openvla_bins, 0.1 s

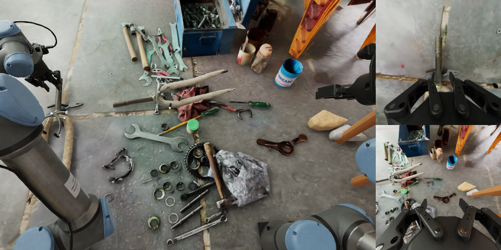R 414 -83 621, -5 0 100, 100 2 5, 87. L -613 -168 982, -3 48 88, 98 -16 13, 41. Camera 880, 4 -47 -88

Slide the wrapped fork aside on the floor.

128 128 128 128 128 128 254 128 128 128 128 128 127 119
